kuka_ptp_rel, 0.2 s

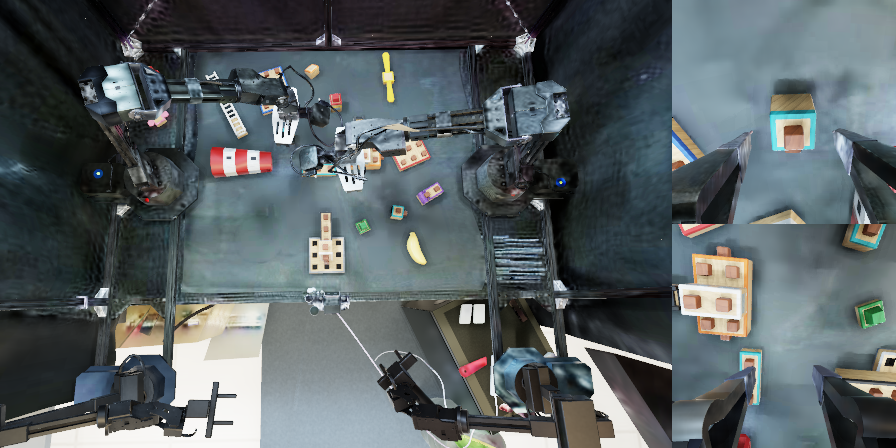R joints 1 14 0 0 75 -4, -8 -47 128, 1 1 -100, -100 -9 -1, 47. L joints 21 14 18 0 57 24, 140 117 46, 1 0 -100, -100 8 -1, 53. Camera -310 -5 1035, 19 -1 -98, -1 -100 1

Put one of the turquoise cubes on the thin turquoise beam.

R: GRIP(48.2)
L: PTP_REL {A1 -0.02, A2 0.82, A3 0.54, A4 0.02, A5 -1.32, A6 -0.03}
L: GRIP(53.6)
